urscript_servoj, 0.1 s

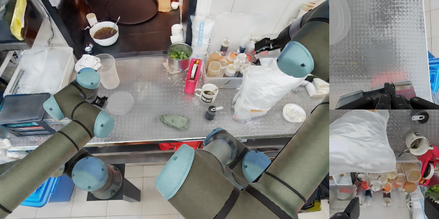R joints 45 -128 111 -96 -70 -40, 372 -368 420, 50 0 -87, 1 100 0, 88. L joints 56 -125 139 -96 -66 -109, 298 405 159, 10 43 -90, -96 27 2, 0. Camera -140 19 920, 49 1 -87, -3 -100 -2
servoj([0.7800, -2.2335, 1.9407, -1.6722, -1.2186, -0.7037]) # right
rq_move(0) # right
servoj([0.9837, -2.1790, 2.4336, -1.6757, -1.1478, -1.8971]) # left
rq_move(254) # left

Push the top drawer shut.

servoj([0.9647, -2.1586, 2.4614, -1.6930, -1.1277, -1.9556]) # left
